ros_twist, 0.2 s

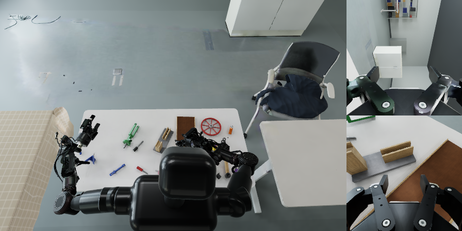R 450 -43 81, 52 53 -67, 71 -71 -1, 61. L 465 455 281, 95 -31 0, 0 0 100, 88. Camera -134 13 1267, 54 -1 -84, 1 -100 2

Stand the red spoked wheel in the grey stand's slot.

right_twist: {linear: {x: 0.107, y: -0.189, z: -0.032}, angular: {x: -0.01, y: 0.03, z: -0.62}}
right_gripper: {position: 0.062}
left_twist: {linear: {x: 0.000, y: 0.000, z: 0.000}, angular: {x: 0.00, y: 0.00, z: 0.00}}
left_gripper: {position: 0.088}
